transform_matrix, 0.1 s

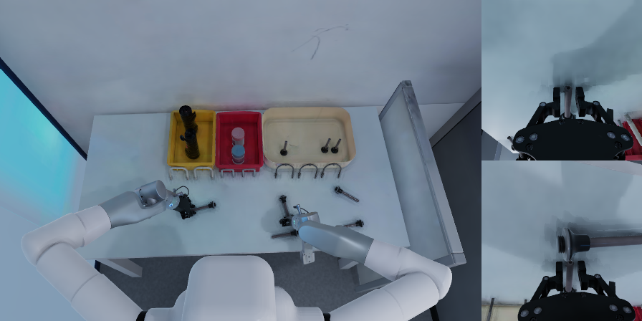R 373 -187 16, 36 12 -93, -30 96 1, 19. L 403 173 16, 9 -36 -93, 98 22 1, 19. Camera 10 -15 1262, 43 1 -90, 1 -100 0
right matrix: -0.886 -0.296 0.358 0.373 -0.271 0.955 0.117 -0.187 -0.377 0.006 -0.926 0.016; gripper: 0.019
left matrix: -0.200 0.976 0.085 0.403 0.907 0.217 -0.362 0.173 -0.372 0.005 -0.928 0.016; gripper: 0.019

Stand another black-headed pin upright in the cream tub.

right matrix: -0.886 -0.295 0.358 0.375 -0.274 0.955 0.110 -0.187 -0.375 -0.001 -0.927 0.013; gripper: 0.013
left matrix: -0.202 0.976 0.085 0.403 0.905 0.219 -0.364 0.172 -0.374 0.003 -0.927 0.012; gripper: 0.012
